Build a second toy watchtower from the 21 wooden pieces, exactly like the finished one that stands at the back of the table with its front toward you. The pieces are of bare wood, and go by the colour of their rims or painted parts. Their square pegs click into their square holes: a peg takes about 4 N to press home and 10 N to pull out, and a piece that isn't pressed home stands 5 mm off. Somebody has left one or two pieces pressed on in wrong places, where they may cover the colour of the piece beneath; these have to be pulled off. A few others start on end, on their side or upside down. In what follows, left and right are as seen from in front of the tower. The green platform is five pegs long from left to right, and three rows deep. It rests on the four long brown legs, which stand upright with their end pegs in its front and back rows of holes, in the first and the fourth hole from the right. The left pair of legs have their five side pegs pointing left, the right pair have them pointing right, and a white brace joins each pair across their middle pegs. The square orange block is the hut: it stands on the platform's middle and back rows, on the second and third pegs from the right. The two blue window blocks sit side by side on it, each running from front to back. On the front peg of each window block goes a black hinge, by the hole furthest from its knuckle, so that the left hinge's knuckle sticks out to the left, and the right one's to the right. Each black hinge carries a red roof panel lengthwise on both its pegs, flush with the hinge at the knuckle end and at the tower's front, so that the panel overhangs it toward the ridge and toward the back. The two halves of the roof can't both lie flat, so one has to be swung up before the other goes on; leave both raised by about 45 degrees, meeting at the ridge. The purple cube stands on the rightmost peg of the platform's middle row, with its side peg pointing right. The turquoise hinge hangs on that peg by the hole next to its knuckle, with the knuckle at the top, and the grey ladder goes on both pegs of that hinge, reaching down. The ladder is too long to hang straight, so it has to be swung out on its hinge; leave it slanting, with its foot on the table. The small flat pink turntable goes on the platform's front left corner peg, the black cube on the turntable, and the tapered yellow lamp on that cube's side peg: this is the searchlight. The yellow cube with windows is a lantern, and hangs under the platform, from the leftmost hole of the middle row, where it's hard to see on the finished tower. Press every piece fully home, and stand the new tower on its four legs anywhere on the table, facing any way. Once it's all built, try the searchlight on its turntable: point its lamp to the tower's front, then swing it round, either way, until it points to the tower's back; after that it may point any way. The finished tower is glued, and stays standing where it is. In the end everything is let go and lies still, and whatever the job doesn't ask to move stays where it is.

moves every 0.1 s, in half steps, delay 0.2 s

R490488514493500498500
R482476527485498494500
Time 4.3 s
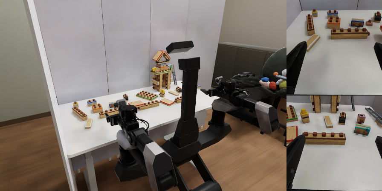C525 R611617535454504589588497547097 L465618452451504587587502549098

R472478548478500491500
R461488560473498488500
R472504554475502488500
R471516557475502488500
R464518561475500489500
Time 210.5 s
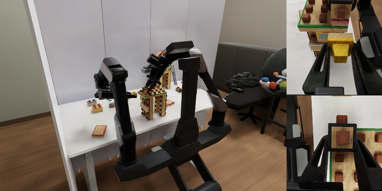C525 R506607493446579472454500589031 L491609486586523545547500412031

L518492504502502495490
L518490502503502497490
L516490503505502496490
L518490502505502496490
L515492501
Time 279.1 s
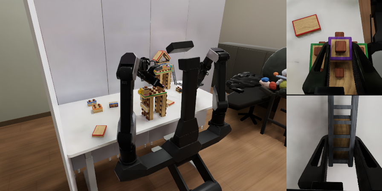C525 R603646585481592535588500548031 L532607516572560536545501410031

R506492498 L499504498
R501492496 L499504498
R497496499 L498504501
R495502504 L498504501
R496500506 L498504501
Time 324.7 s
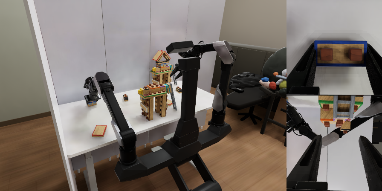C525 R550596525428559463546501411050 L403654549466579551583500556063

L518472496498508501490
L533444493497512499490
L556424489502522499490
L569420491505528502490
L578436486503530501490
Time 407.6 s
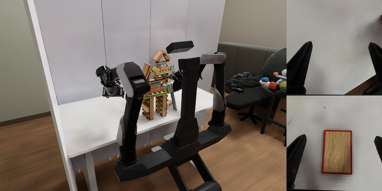C525 R546635557443560556570501571094 L462612483502571570600499498082

hold
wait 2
R500518500
R500534500
R503552497
R505558496
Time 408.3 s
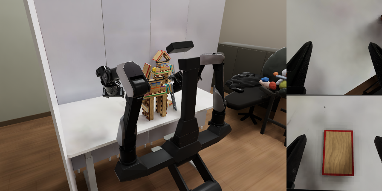C525 R546637557442559557570501571094 L462612483502571570600499498082

R505560496
R505562496
R503558497
R506554498498502494500
R504544499
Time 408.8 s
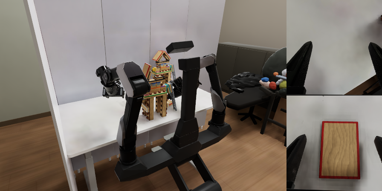C525 R546648556442558557570501571094 L462612483502571570600499498082

R505536496
R503520497499500496460
R504512499499500496460
R500502500499500498460
R500502500500500500460
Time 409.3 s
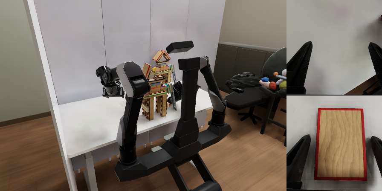C525 R546655556444560557571500570073 L462612483502571570600499498082

R500502500500500500460
R500502500500500500460
hold
R500466500
R498432501
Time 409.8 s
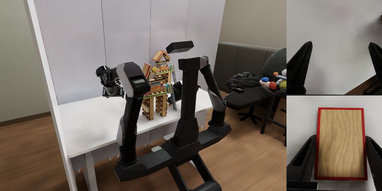C525 R546655556444560557571500570063 L462612483502571570600499498082

R498402501
R489380506504498511490
R485374501505494513490
R485376494506490511490
R481376481506482511490
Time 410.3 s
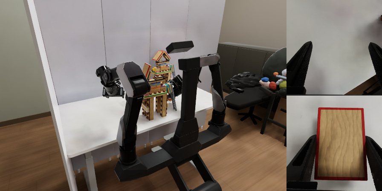C525 R547643555446564555570498571063 L462612483502571570600499498082

R475374470503474509490
R470374462503466509490
R467372459503462509490
R467378454503462509490
R469382453503462508490
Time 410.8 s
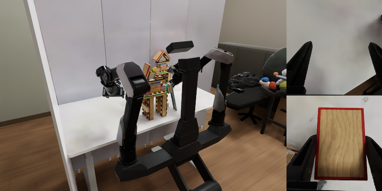C525 R542619549435564542554499584063 L462612483502571570600499498082

R469388452502460506490
R469390453502460506490
R467398454502460506490
R467406454501460504490
R466416455501460502490
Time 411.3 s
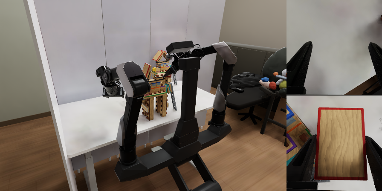C525 R535594537423562517522500598063 L462612483502571570600499498082

R463420453501462502490
R463432453500462500490
R461444454500460500490
R460472457500460500490
R459496459499462498490
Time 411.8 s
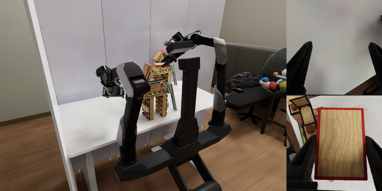C525 R530573524421561490487499599063 L462612483502571570600499498082

R466528467499472496490
R469538479499480498490
R485536482499486498490
R494522489500492500490
R502514493501494502490
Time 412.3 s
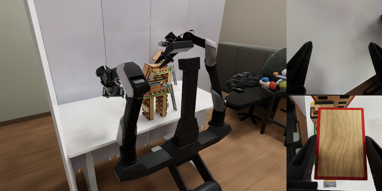C525 R522575516427562471463500593063 L462612483502571570600499498082

R504508494
R503506497
R503504497
R502504495502498506490
R502504495501496504490
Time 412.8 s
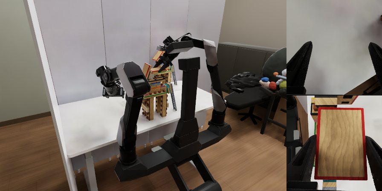C525 R522581515429562468460501591063 L462612483502571570600499498082

R505500496
R504494499
R502492499
R502490499
R502492499
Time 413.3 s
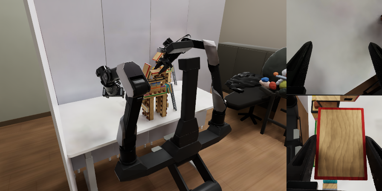C525 R522583514429562467458500591063 L462612483502571570600499498082

R502492499
R502492499
R500496500
hold
hold
hold
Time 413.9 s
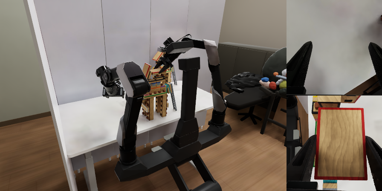C525 R522582514428562467458500591063 L462612483502571570600499498082

hold
R497504499499500503490
R492508496
R494510496498498501490
R499504496
hold
R500508500
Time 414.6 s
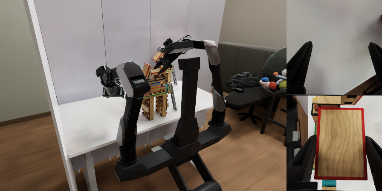C525 R521583514427560466457499590063 L462612483502571570600499498082

R500512500
R501514502
R501510502
R501506502
hold
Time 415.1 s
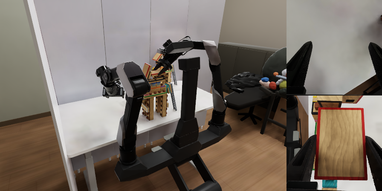C525 R521585514428560466457500590063 L462612483502571570600499498082

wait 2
R501516502500502494490
R501530504499502492490
R503538503499502490490
R506540504500502487490
R508552504498502482490
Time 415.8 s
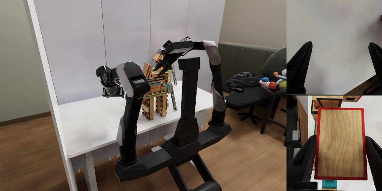C525 R521586514428560466457499590063 L462612483502571570600499498082

R508564504497502478490
R510570505498502475490
R512574504497502473490
R512572504497502473490
R512572504499502473490
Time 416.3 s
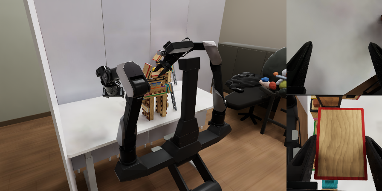C525 R521587514428560466457500590063 L462612483502571570600499498082

R507550502498500482490
R503528501499500490490
R499510498499500496490
R498490494499498503490
R499490496
R498492501
R498496501
R497496499
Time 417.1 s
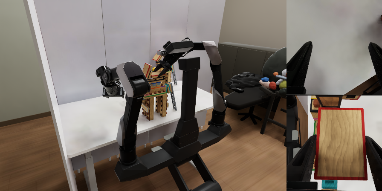C525 R521587514428560466457500590063 L462612483502571570600499498082

R499496498
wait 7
R500500500
R499502498
R503496501494500515490
R506490506488500525490
R513488508485500530490
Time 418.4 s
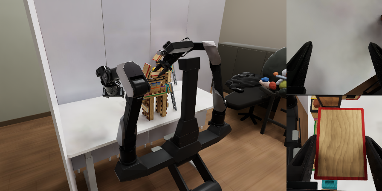C525 R520587514427558465456500590063 L462612483502571570600499498082

R515488507484502533490
R515490507484502535490
R519492506486502532490
R520492508486502532490
R517492507484502533490
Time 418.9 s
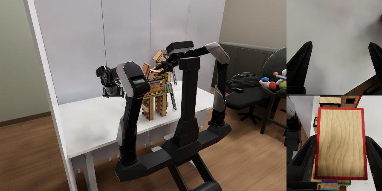C525 R522583514415531458456500590063 L462612483502571570600499498082

R517492507484502535490
R517492507486502534490
R517496507486500534490
R514500510486500532490
R507504508492500520490
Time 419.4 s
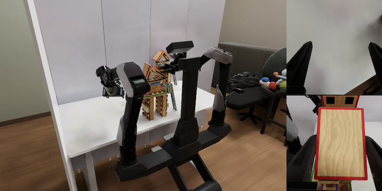C525 R525581516410499457457501590063 L462612483502571570600499498082

R502506506496502508490
R499504504
R499504503
R499504503
R499504503
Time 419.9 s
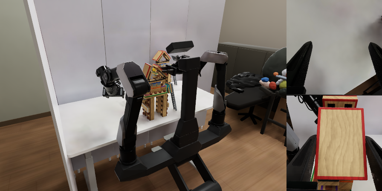C525 R527580516411486456456500590063 L462612483502571570600499498082

R499504503
R499504503
R500504500
R500504500
hold
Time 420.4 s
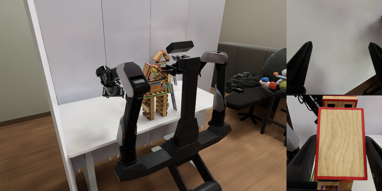C525 R527580516411486456456500590063 L462612483502571570600499498082

R499502503500500500521 L518486509507514496513
R498502501500500500521 L536470519513526494513
R500502500500500500518 L543460526516532492507
L543458528516534490500
R525500512501500497500 L543462526514534491500
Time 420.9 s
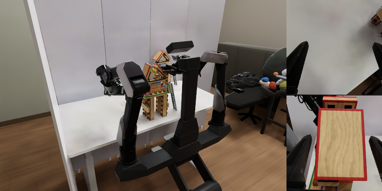C525 R527580516411485457456499590081 L466608485512566574599497486094

R550496523502500495500 L543460526516532490500
R565506530505502490500 L543460528516532490500
R569514529510504486500 L543460528516534492500
R568530525513506481500 L541464526514532491500
R565536522512506479500 L539466522512530492500
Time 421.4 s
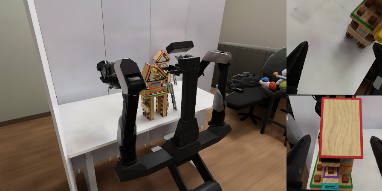C525 R535583520411492455455501589082 L478599491539554575590492458094

R548524515508504487500 L527474516509522495500
R545526514509504484500 L527474516511522494500
R549540513514502478500 L532470519513524494500
R542532513508504480500 L527476518511522494500
R543530515507504483500 L529474517511522494500
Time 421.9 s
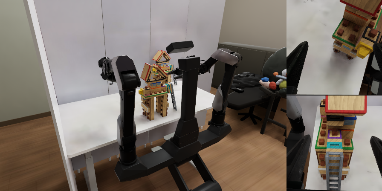C525 R547594523411513457456499590082 L486591496559543568578492438094

R546540516510502480500 L532472519510524492500
R541538516506504479500 L529474517511522494500
R519516513502504489500 L529474517511522494500
R504506507 L531472517511524494500
L527474518509522495500
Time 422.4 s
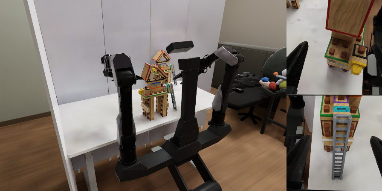C525 R557603526414530459457499590082 L493585499573534559564494424094

L515486512505512496500
L513488508506510498500
L515486507506512498500
L515484507506512498500
L511490509503510497500
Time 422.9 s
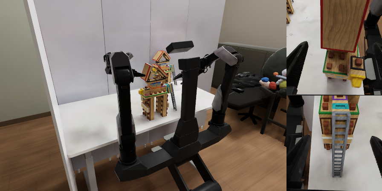C525 R558603526414531460458500591082 L498581502582528550553497415094

L511490507505508496500
L511488507506508498500
L513488506506508498500
L508492506504506499500
L503496503
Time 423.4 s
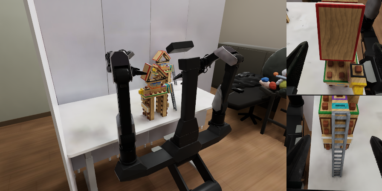C525 R558603526414531460458499591082 L501578503586524545546499411094

L501496502
hold
hold
hold
hold
hold
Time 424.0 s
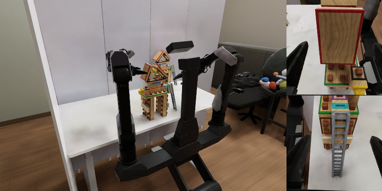C525 R558603526414531460458499591082 L502578504587523544545500411094

hold
L508512506
L515526512502502499500
L518534511
L517532507
L513522502
L511516501
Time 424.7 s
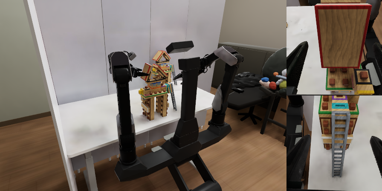C525 R558603526414531460458499591082 L504581506588522543543501410094

L509514501
L506510500
L504506499498500501460
L499502498498500501460
L499502498498500501460
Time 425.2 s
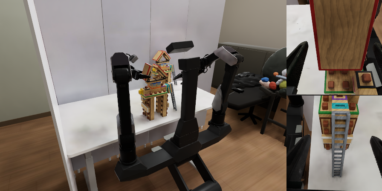C525 R558603526414531460458499591082 L507584507588522542543501410088

L498500501500498500460
L498500501501498502460
L500500500501500502460
L501500502494500515490
L504502505486500528490
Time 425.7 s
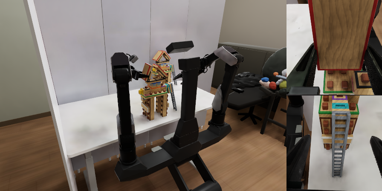C525 R558603526414531460458499591082 L507585507588523542543500410063

L508500506482500534490
L511500507482500534490
L510500505484500535490
L510502505484502535490
L508500504491502522490
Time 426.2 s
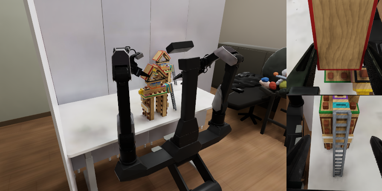C525 R558603526414531460458499591082 L508585507579548539544500410063

L505500502496502508490
hold
hold
hold
R498530501504500492481 L500498500502500499521
